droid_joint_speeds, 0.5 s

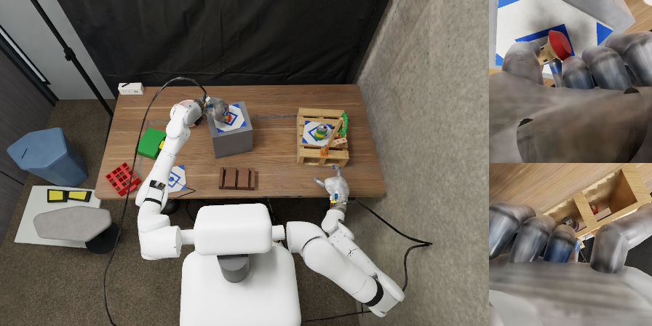R joints -114 -48 11 -119 10 -7 -42, 387 -424 90, 72 44 -53, -45 88 12, 95, tips -57 -118 216, -67 -232 217, -19 -163 137, 1 -167 131, 22 -172 125. L joints 20 21 26 -97 46 5 -58, 636 37 245, -7 -25 -96, 99 -15 -3, 16, tips -40 148 213, -41 188 216, -11 152 136, 10 155 132, 31 158 127. Camera -188 -30 1350, 46 -1 -89, -4 -100 -1

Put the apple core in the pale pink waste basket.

[0.00, 0.00, 0.00, 0.00, 0.00, 0.00, 0.00, 0.00, 0.000, 0.000, 0.000, 0.000, 0.000, 0.000, 0.000, 0.000, 0.000, 0.000, 0.000, 0.000, 0.000, 0.000, 0.000, -0.04, 0.04, 0.03, -0.03, -0.05, 0.05, -0.02, 1.00, 0.000, 0.000, 0.000, 0.000, 0.000, 0.000, 0.000, 0.000, 0.000, 0.000, 0.000, 0.000, 0.000, 0.000, 0.000]
